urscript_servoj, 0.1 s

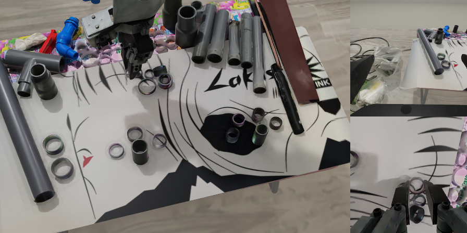R joints 28 78 -78 49 37 -39 -63, 638 -39 47, 3 16 -99, 98 -18 1, 19. L joints 101 -63 -72 -135 -39 35 25, 415 320 217, 91 -28 -30, -29 -96 2, 101. Camera 221 154 705, 39 -27 -88, -57 -82 0
servoj([0.4891, 1.3546, -1.3650, 0.8532, 0.6490, -0.6813, -1.0938]) # right
rq_move(206) # right
servoj([1.7586, -1.0915, -1.2540, -2.3529, -0.6817, 0.6113, 0.4433]) # left
rq_move(0) # left

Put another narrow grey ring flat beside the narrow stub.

servoj([0.4917, 1.3558, -1.3651, 0.8510, 0.6527, -0.6803, -1.0967]) # right
rq_move(214) # right
